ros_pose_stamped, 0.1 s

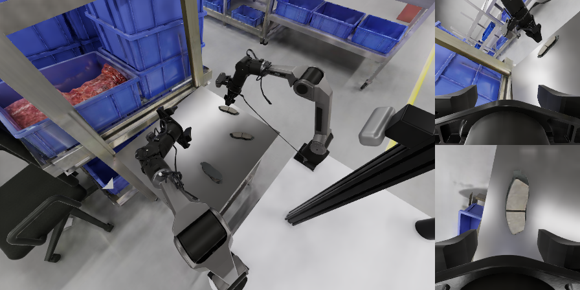R 462 -270 86, 25 3 -97, -30 95 -5, 73. L 436 61 243, 41 -85 -32, -61 0 -79, 85. Camera 58 294 766, 34 -39 -86, -75 -66 0
right_pose: {position: {x: 0.4624, y: -0.2699, z: 0.0857}, orientation: {x: -0.155, y: 0.980, z: -0.003, w: 0.126}}
right_gripper: {position: 0.0730}
left_pose: {position: {x: 0.4365, y: 0.0613, z: 0.2426}, orientation: {x: 0.403, y: -0.706, z: 0.581, w: 0.038}}
left_gripper: {position: 0.0854}

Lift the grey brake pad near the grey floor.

right_pose: {position: {x: 0.4700, y: -0.2568, z: 0.0811}, orientation: {x: -0.148, y: 0.979, z: 0.024, w: 0.140}}
right_gripper: {position: 0.0740}
left_pose: {position: {x: 0.4359, y: 0.0612, z: 0.2463}, orientation: {x: 0.402, y: -0.706, z: 0.582, w: 0.036}}
left_gripper: {position: 0.0853}
